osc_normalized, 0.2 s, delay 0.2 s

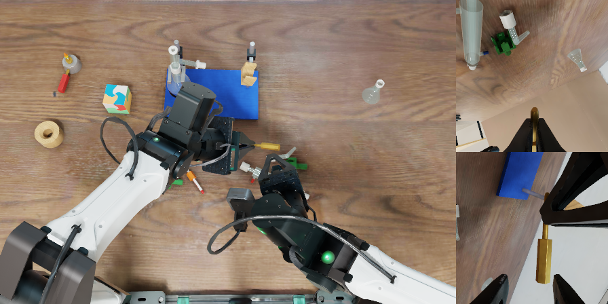R 258 -61 174, 88 11 -46, 41 31 86, 32. L 303 -15 158, 22 -73 -64, 91 -8 40, 5. Camera 31 33 906, 32 -1 -95, -1 -100 1

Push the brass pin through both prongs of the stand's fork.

[0.000, 0.005, 0.003, 0.000, 0.000, 0.000, 0.32, 0.000, 0.000, 0.000, 0.000, 0.000, 0.000, 1.00]
